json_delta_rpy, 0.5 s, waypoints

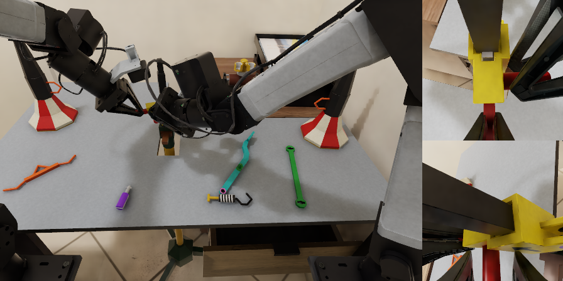R 313 95 123, 59 66 -46, 19 -67 -72, 32. L 327 145 123, 19 -60 -78, -96 -29 0, 8. Camera -166 -14 465, 75 -2 -66, -1 -100 3

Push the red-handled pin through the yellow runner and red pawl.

{"right": {"position": {"x": -24.1, "y": -21.8, "z": 8.0}, "rotation": {"roll": 0.5, "pitch": -0.1, "yaw": 0.5}, "grip": 0.34}, "left": {"position": {"x": 0.7, "y": 0.5, "z": 0.2}, "rotation": {"roll": 0.0, "pitch": -0.4, "yaw": 0.3}, "grip": 0.29}}
